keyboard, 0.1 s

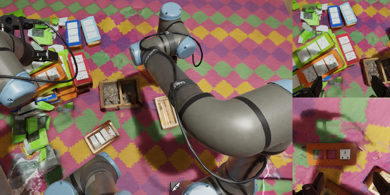R 91 822 569, 0 100 0, 71 0 -71, 87. L -349 597 421, 1 89 46, 100 -3 2, 87. Camera 974, 2 91 42, 100 -2 0

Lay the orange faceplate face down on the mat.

esc
